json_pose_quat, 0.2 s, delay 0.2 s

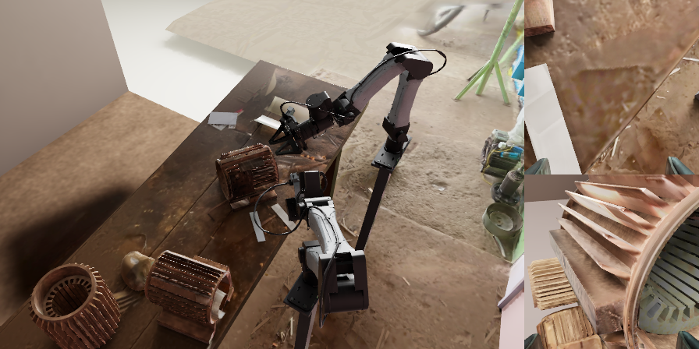R 294 44 170, 59 72 -37, -22 -30 -93, 59. L 145 150 72, 45 -44 -78, -70 -72 1, 52. Camera -186 859 1093, 37 -56 -75, -84 -54 -1
{"right": {"position": [0.294, 0.044, 0.170], "rotation": [0.526, -0.783, 0.269, -0.194], "gripper": 0.059}, "left": {"position": [0.145, 0.150, 0.072], "rotation": [0.128, 0.873, -0.355, 0.308], "gripper": 0.052}}

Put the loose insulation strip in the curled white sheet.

{"right": {"position": [0.262, -0.060, 0.204], "rotation": [0.499, -0.751, 0.352, -0.251], "gripper": 0.060}, "left": {"position": [0.147, 0.182, 0.048], "rotation": [0.065, 0.926, -0.197, 0.314]}}
